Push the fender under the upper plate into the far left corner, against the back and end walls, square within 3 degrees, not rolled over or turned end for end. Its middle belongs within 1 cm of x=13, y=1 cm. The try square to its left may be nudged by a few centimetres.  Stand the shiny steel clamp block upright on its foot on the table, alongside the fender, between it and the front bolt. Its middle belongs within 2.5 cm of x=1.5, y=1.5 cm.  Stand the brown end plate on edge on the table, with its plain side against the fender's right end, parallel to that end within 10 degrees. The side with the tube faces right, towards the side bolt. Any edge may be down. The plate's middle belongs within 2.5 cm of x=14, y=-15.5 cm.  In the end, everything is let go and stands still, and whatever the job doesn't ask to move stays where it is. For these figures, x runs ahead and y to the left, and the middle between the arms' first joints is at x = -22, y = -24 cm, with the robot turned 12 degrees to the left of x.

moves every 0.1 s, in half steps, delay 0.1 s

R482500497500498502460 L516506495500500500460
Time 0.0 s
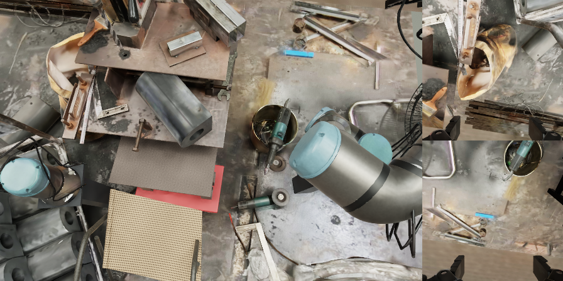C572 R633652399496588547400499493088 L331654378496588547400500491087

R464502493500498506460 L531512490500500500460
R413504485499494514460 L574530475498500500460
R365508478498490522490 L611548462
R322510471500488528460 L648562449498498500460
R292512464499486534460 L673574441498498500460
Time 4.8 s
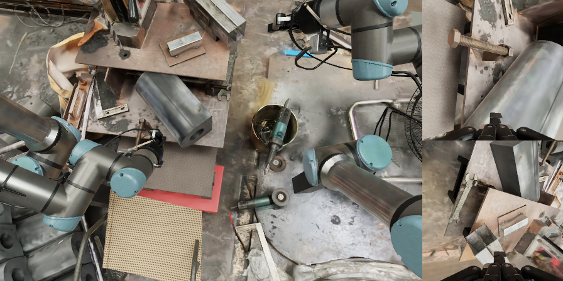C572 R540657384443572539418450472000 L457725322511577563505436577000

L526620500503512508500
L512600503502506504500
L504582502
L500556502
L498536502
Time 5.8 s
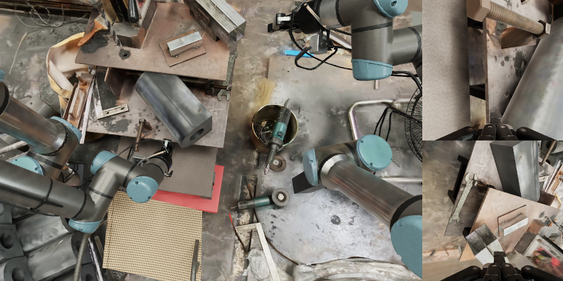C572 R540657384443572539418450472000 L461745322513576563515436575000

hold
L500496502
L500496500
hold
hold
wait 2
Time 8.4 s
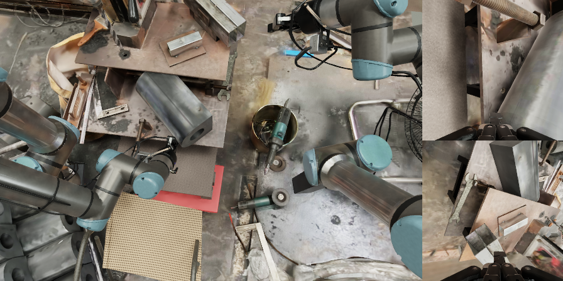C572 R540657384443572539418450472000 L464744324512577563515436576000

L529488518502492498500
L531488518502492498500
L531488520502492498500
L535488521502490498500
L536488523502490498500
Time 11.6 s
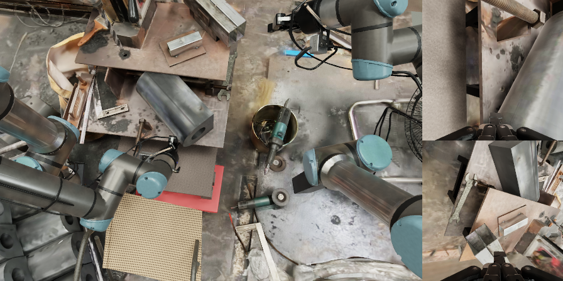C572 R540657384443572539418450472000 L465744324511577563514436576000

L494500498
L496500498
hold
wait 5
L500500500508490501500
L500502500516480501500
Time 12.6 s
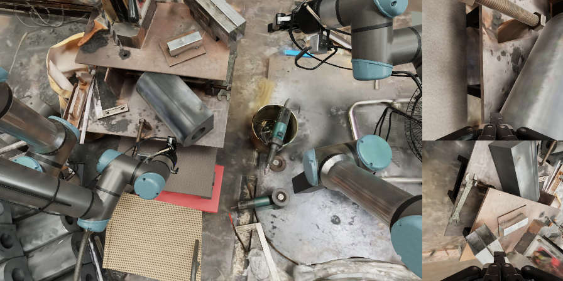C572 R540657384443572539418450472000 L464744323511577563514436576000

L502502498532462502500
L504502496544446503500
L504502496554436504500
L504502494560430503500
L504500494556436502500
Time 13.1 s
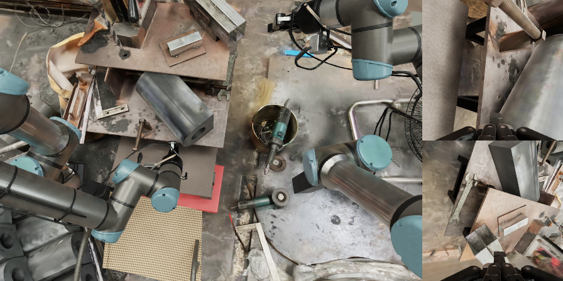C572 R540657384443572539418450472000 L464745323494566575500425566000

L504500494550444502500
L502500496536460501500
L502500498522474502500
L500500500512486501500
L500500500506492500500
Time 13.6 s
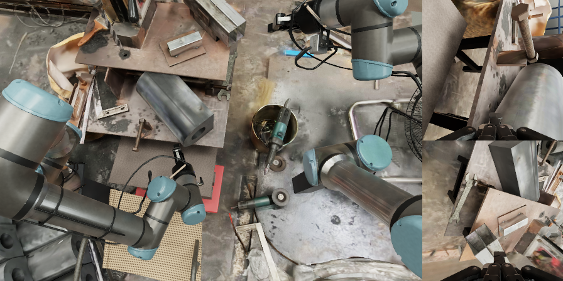C572 R540657384443572539418450472000 L464745322473547584486412545000

hold
hold
hold
hold
hold
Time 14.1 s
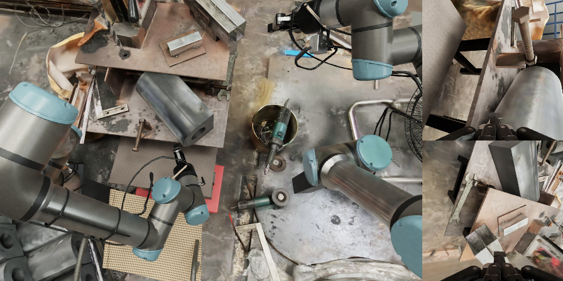C572 R540657384443572539418450472000 L464745322470545584485411543000

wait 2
L506504504502500500500
L509506509504498500500
L511504511
L513500511
L511496509
L511494509
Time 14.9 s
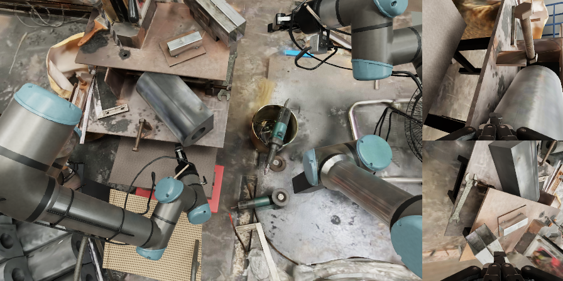C572 R540657384443572539418450472000 L465746324470544584485410542000

L512492507
L512492507500498500500
L515492509
L515494509
L515496509500496500500
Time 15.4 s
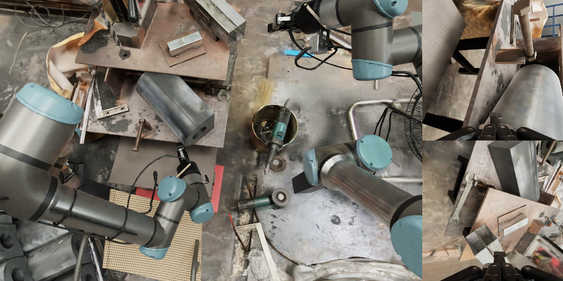C572 R540657384443572539418450472000 L467745324469544584484410541000

L513498509
L515498509
L515498509500496500500
L517498511
L519496511
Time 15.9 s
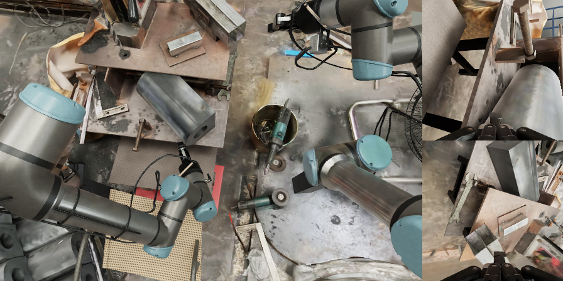C572 R540657384443572539418450472000 L468745325467544583484410542000

L517496511502496500500
L517496511
L519494511502494498500
L521494512
L519494511502494498500
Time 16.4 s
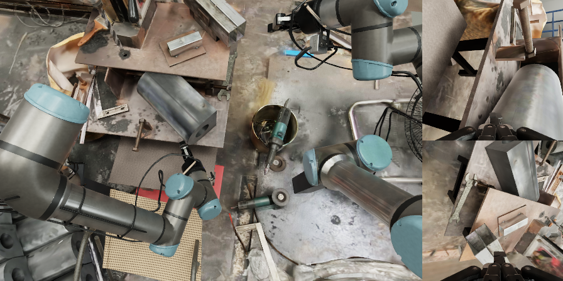C572 R540657384443572539418450472000 L470745325465544583484410541000

L523494514502494498500
L525494514502492498500
L527494514502494498500
L525494514500494498500
L527494516500494498500
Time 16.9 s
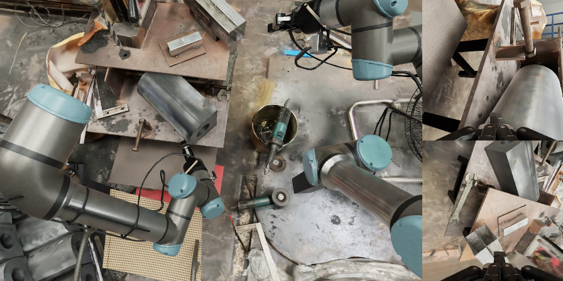C572 R540657384443572539418450472000 L471745326463544582483410541000

L527494516502494498500
L519496513
L517498511502496498500
L515498511502496500500
L515498511500496498500
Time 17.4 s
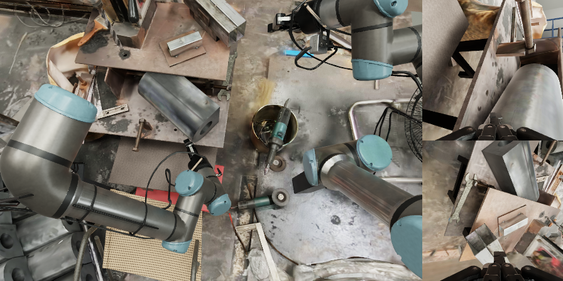C572 R540657384443572539418450472000 L474745327461544581481410540000

L517498511500494498500
L519498513
L517496511500494498500
L519496513502494498500
L521496514502494498500
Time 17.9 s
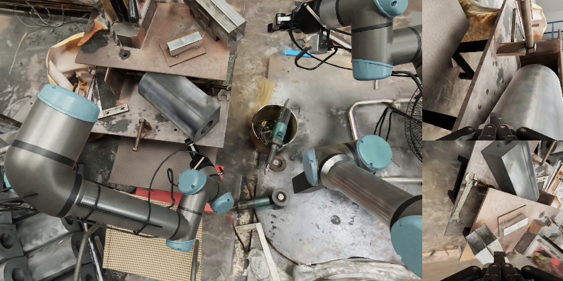C572 R540657384443572539418450472000 L475745328459544580480410540000

L523494516502494498500
L523494516502494498500
L519494513
L519494513500494500500
L519494513
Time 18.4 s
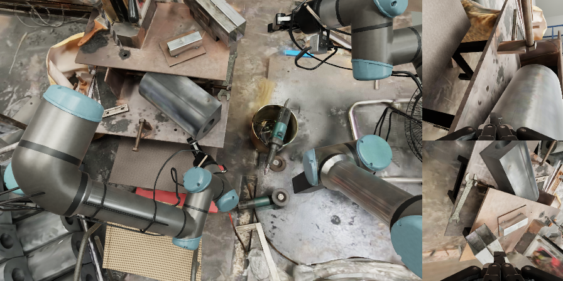C572 R540657384443572539418450472000 L477745329457544579479410539000

L515496511500494500500
L513498511
L513498511
L513500511502496500500
L515498511
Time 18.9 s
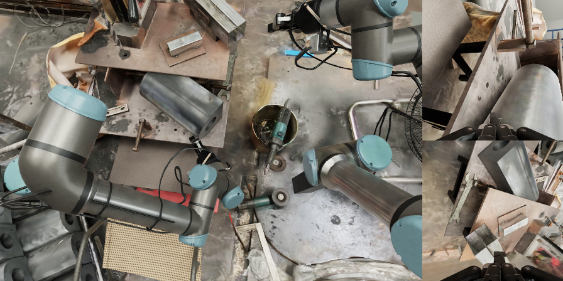C572 R540657384443572539418450472000 L479744330454544577478410539000

L515496511502496498500
L517496513
L519494515502494498500
L519492515502494498500
L519492515502494498500
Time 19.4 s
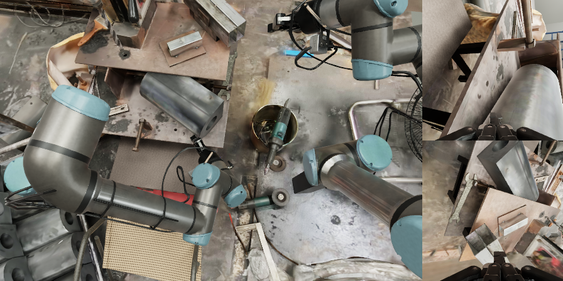C572 R540657384443572539418450472000 L480744330453544576478410538000

L521490518502492498500
L521490518500494498500
L523490518500494498500
L521492518
L519494517502494498500
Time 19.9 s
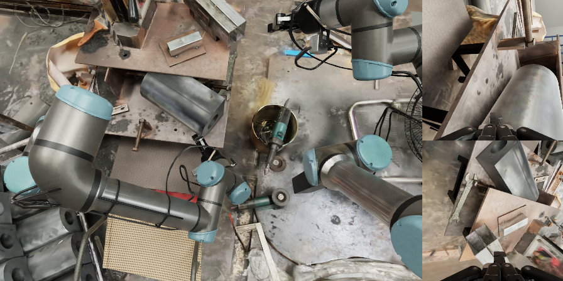C572 R540657384443572539418450472000 L481744331451544575476410537000

L521494518502494498500
L523494520502494498500
L521494518502494498500
L523494520502492498500
L521494520
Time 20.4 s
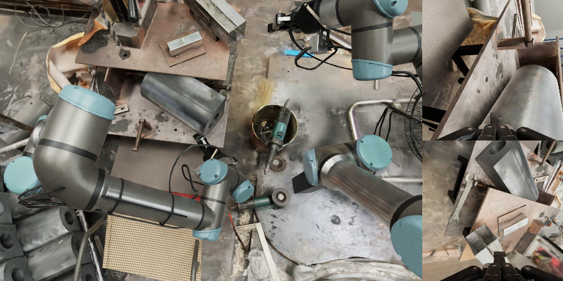C572 R540657384443572539418450472000 L482743332449544574476410537000

L523492520502494498500
L519492517
L515492517
L517490517502496500500
L517492517
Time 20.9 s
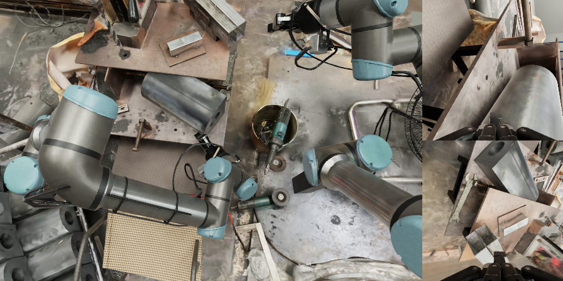C572 R540657384443572539418450472000 L484743333447544573475410536000

L519492517502496498500
L515492515
L511494513
L509496513
L507498511500498500500
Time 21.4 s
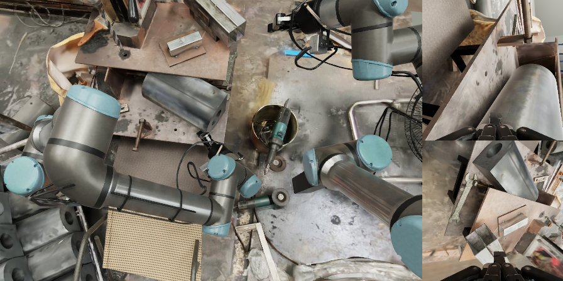C572 R540657384443572539418450472000 L486742334446544572474410535000

L507498511
L507498511
L507496511500498500500
L507494511
L507494511
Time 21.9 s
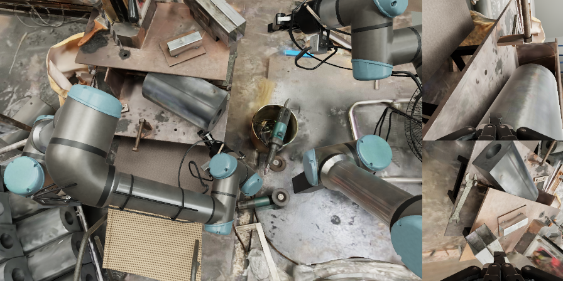C572 R540657384443572539418450472000 L487742335446544571474410535000

L507494511
L507494511
L505494508
L503492508
L500500500
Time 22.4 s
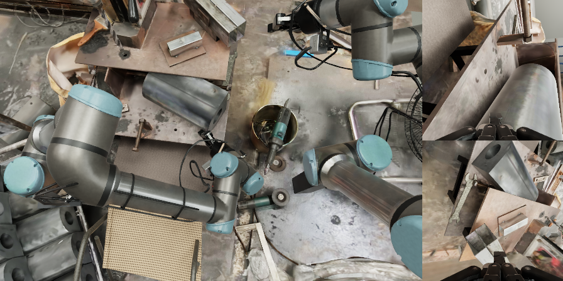C572 R540657384443572539418450472000 L487742335445544571473410535000

hold
L500500498
L498500496
L498500494
L498500494
L498500496
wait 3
L495496488
L490492477
L507498466490510495500
L525504458479520490500
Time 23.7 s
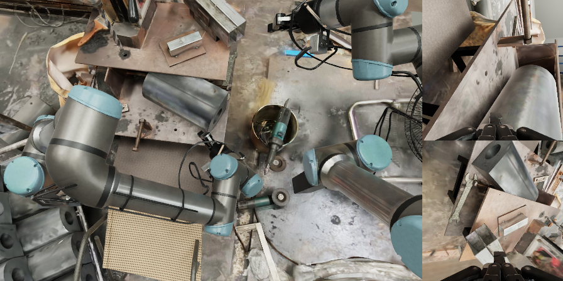C572 R540657384443572539418450472000 L486742334445544571473410535000

L553516458467534483500
L573522459457544479500
L581526488461542481500
L583524516469536484500
L578524550477528488500
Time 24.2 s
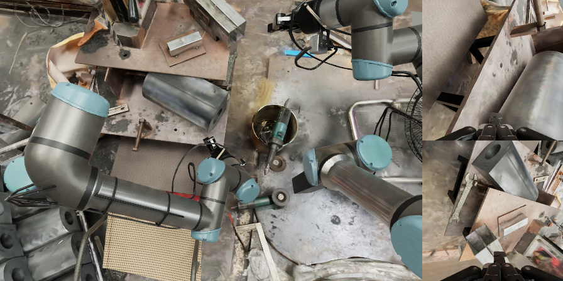C572 R540657384443572539418450472000 L495745328463561570474421555000

L575522576481522491500
L571522594485518491500
L568524603486516493500
L570524608486516493500
L568524609486516493500
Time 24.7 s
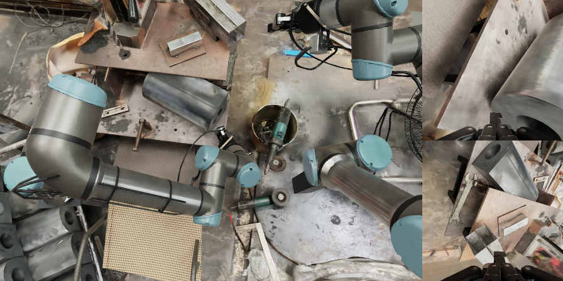C572 R540657384443572539418450472000 L505748338473569567477427565000

L562522605486514493500
L557522601488514493500
L532518581492510495500
L509514563494506496500
L499510542
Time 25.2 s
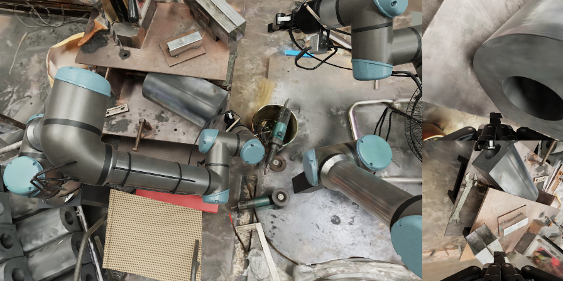C572 R540657384443572539418450472000 L513751353480574564479432571000

L494506526
L495504516
L497502508
L500500506
hold
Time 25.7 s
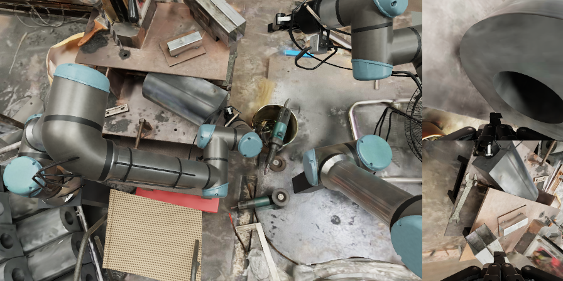C572 R540657384443572539418450472000 L513752357481575564479433572000

hold
hold
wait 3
L496500504502502500500
L489500507
L487498509
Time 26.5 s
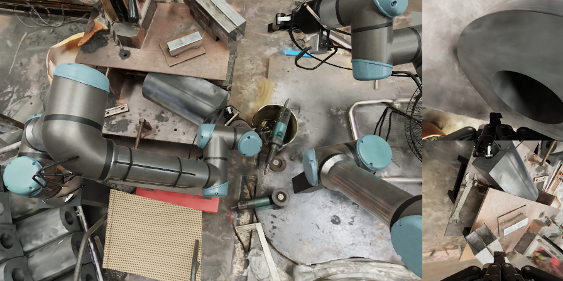C572 R540657384443572539418450472000 L513752358481575564479433572000

L485496511
L485494511
L487492511
L485492513
L483494515
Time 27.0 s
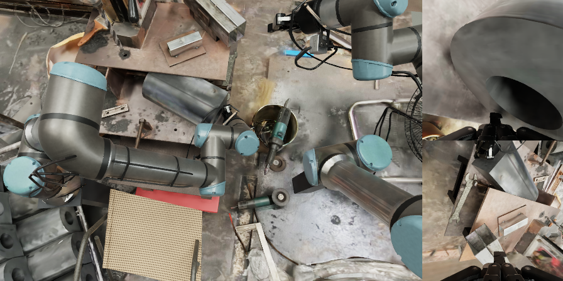C572 R540657384443572539418450472000 L512752358482575564479433572000

L481496517
L479500518
L477502518
L472502522
L468502524
